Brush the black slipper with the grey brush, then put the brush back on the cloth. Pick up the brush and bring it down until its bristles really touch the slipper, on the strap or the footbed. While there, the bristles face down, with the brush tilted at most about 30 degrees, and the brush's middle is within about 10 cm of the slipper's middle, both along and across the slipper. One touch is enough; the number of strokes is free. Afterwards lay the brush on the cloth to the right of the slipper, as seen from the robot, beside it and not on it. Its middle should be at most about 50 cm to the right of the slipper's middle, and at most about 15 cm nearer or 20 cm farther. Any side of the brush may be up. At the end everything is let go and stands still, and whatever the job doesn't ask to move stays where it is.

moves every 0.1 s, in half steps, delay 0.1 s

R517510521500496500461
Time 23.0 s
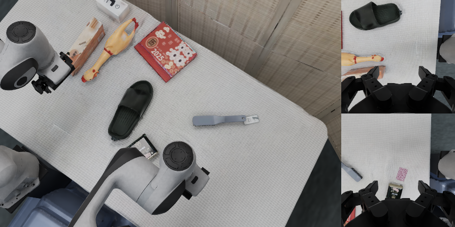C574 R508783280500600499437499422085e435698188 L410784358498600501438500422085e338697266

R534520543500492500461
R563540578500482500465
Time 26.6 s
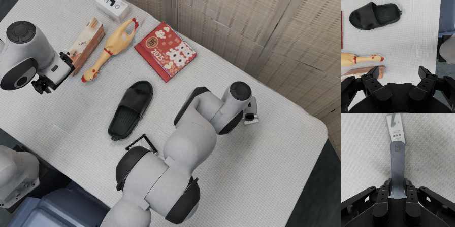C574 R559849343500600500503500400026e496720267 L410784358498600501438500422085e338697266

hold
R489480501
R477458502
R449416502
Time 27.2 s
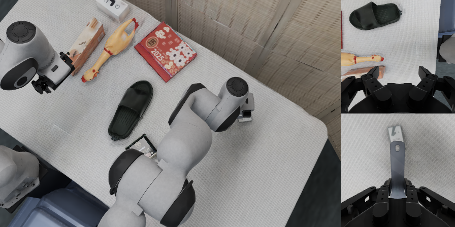C574 R553838344500600500503500400026e491714264 L410784358498600501438500422085e338697266

R398422502
R381454503
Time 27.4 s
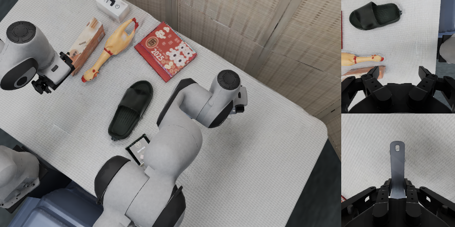C574 R543828345499600500503500400026e485707259 L410784358498600501438500422085e338697266

R374464506
R369478506
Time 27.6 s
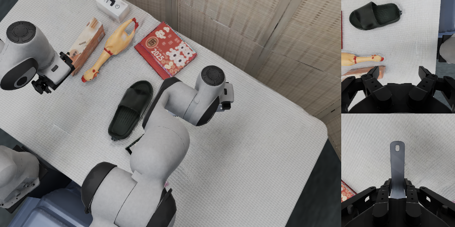C574 R531823346499600500503500400026e480703256 L410784358498600501438500422085e338697266

R371488507
R372498505
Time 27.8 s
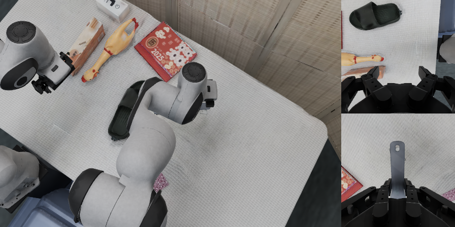C574 R517821348499600500503500400026e475700253 L410784358498600501438500422085e338697266

R372498505
R384496506
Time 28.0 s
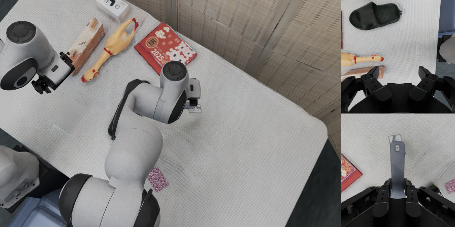C574 R503821349499600500503500400026e471699252 L410784358498600501438500422085e338697266

R396496506
R430498503
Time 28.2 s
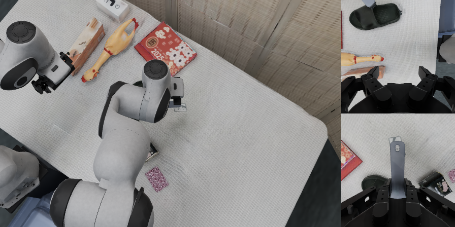C574 R491821350499600500503500400026e467697251 L410784358498600501438500422085e338697266

R452500499
R482498497
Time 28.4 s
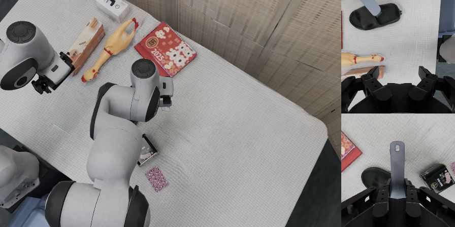C574 R484821350499600500503500400026e466697251 L410784358498600501438500422085e338697266

R495496496
R501496498
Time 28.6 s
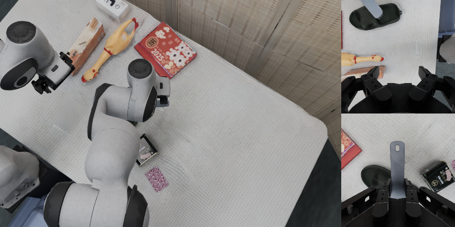C574 R482821350499600500503500400026e465697250 L410784358498600501438500422085e338697266

R501496498
hold
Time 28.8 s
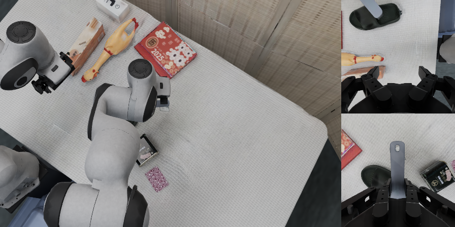C574 R482821350499600500503500400026e465697250 L410784358498600501438500422085e338697266

hold
hold
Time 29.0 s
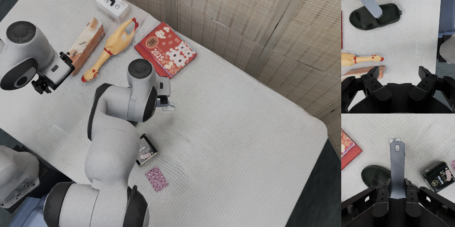C574 R482821350500600500503500400026e465697250 L410784358498600501438500422085e338697266

hold
hold
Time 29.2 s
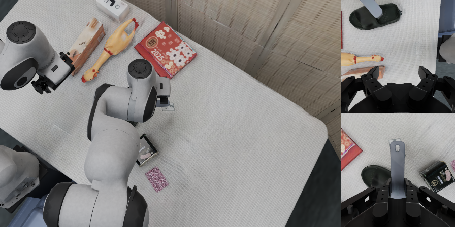C574 R482821350500600500503500400026e465697250 L410784358498600501438500422085e338697266

hold
hold
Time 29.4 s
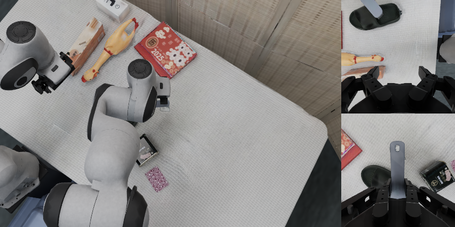C574 R482821350500600500503500400026e465697250 L410784358498600501438500422085e338697266

hold
hold
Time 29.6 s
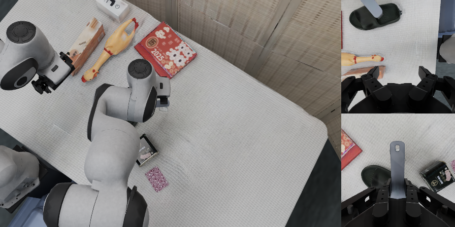C574 R482821350500600500503500400026e465697250 L410784358498600501438500422085e338697266

hold
hold
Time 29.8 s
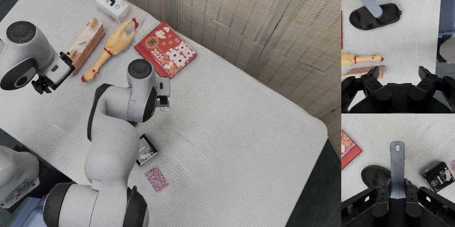C574 R482821350500600500503500400026e465697250 L410784358498600501438500422085e338697266

hold
hold
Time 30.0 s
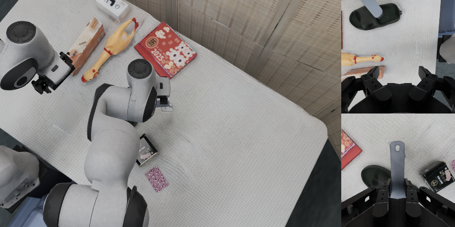C574 R482821350500600500503500400026e465697250 L410784358498600501438500422085e338697266

hold
hold
